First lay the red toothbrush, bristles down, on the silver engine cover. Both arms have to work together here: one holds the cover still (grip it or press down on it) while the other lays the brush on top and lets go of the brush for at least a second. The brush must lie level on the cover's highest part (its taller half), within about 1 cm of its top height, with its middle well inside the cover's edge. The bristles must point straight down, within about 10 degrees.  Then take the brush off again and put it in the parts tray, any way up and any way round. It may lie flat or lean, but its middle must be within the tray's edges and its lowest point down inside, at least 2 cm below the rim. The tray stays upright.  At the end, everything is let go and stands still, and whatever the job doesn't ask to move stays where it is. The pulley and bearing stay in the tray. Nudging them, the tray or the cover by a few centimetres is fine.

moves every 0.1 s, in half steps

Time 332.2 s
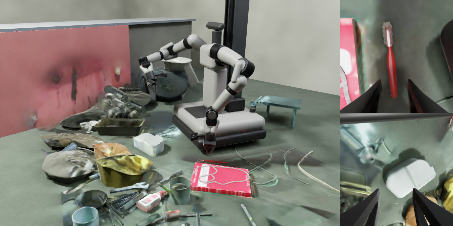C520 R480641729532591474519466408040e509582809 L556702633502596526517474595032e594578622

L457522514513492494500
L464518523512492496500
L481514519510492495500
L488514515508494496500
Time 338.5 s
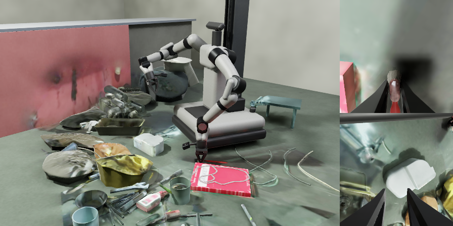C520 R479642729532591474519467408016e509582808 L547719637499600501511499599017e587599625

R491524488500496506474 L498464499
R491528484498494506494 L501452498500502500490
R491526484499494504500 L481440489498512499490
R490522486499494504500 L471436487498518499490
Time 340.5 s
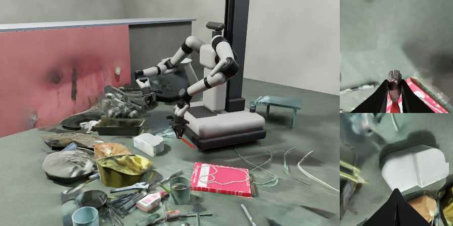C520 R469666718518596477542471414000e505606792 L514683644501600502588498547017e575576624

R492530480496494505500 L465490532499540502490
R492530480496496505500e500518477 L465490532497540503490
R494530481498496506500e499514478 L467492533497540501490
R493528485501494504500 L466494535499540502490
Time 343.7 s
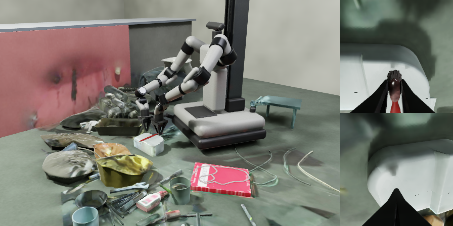C520 R464700705509597476555475421000e504617771 L485696684502600501564499423017e543591643

Re495490502 L496500499
R496496499 L496500499
R493498502 L496500499
hold
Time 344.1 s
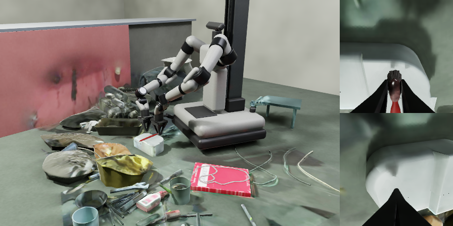C520 R464700705509597476556475421000e504616771 L485696684501600500564500423017e543591643

hold
hold
hold
hold
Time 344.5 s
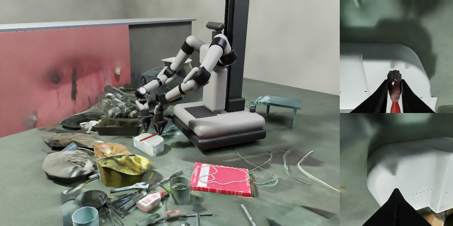C520 R464700705509597476555475421000e504615771 L485696684501600500564500423017e543591643

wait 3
R500504500
R498508499
R497512497
R498512493
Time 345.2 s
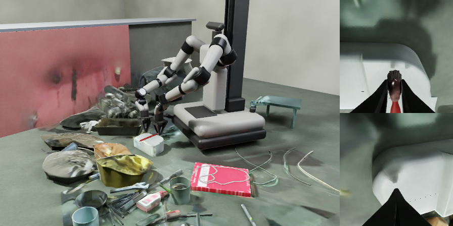C520 R463702706509597476555475420000e504615770 L485696684501600500564500423017e543591643

R500508487
R500508489
R499510491
R501510490
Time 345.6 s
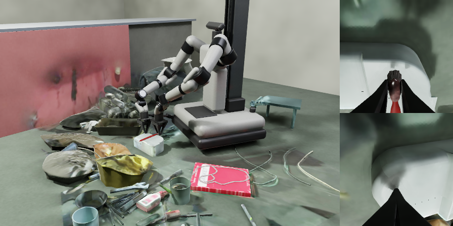C520 R463704706509597476555475420000e504615768 L485696684501600500564500423017e543591643

R501510490
R501510490e494488487
R501510492e492486487
R500500500
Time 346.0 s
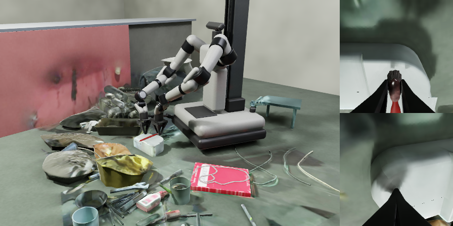C520 R462705705509597476555475421000e502614766 L485696684501600500564500423017e543591643

R500500500
hold
R499500496
R501504498
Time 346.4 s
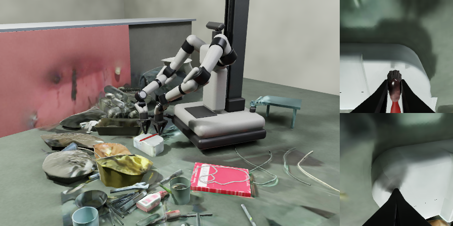C520 R462705706509597476555475421000e502613767 L485696684501600500564500423017e543591643

R501508498
R501508498
R503506499
R503506497
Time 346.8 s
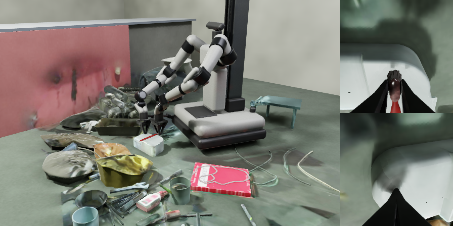C520 R462705706510596475555474421000e502613766 L485696684501600500563500423017e543592643

R503506497
R503506497
R503506497
R503506497
R503506497
R503506497 L498504499
R503506497 L496508499
R503506497 L494512498
R503506497 L494514498
R503506497 L494512500
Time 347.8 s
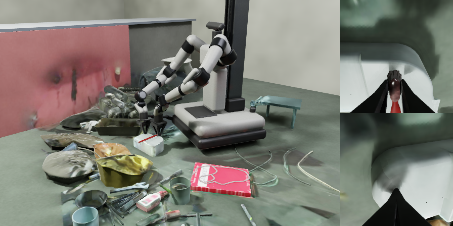C520 R462705706510596475555474421000e502613766 L484698683501600500564500423017e543593643

R503506497 L497510501
R503506497 L499510502
R503506497 L500512500
R503506497 L498512499
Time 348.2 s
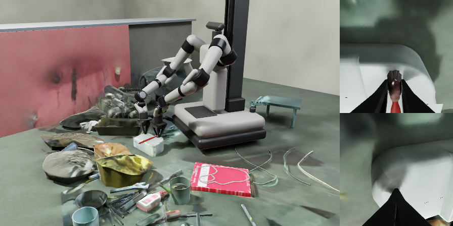C520 R462705706510596475555474421000e502613766 L484700683501600500563500423017e542594644

R503506497 L500512500
R503506497 L499512502
R503506497 L500512500
R503506497 L500500500
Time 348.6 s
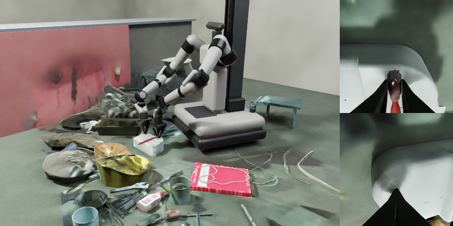C520 R462705706510596475555474421000e502613766 L483701684501600500563500422017e542595645

R503506497 L500500500
R503506497
R503506497
R503506497 L500500500500500500520
R503506497 L500500500500500500520
R503506497 L500500500500500500517
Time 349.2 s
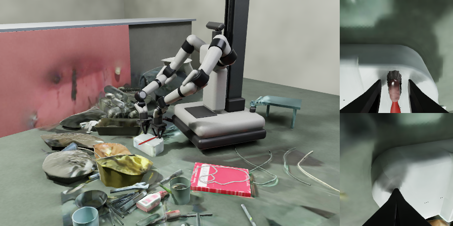C520 R462705706510596475555474421000e502613766 L483701684501600500563500422034e542595645

R503506497
R503506497
R503506497
R503506497
R503506497
R503506497
R503506497 L500474500
R503506497 L500448500
